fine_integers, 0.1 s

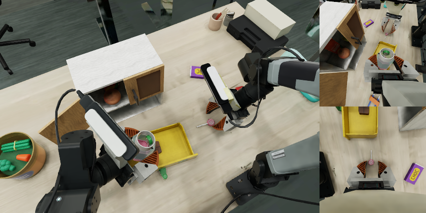R 228 -240 28, 11 48 -87, 99 -16 3, 48. L 223 27 127, 24 -76 -61, -97 -25 -8, 63. Camera 66 58 659, 41 -21 -89, -46 -89 0
22813,-23991,2784,-21078,-18041,-5845,4843,22330,2732,12734,19066,-15401,10082,6299

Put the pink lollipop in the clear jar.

22447,-23319,1816,-21072,-17798,-5606,4982,22312,2723,12736,19061,-15403,10072,4774
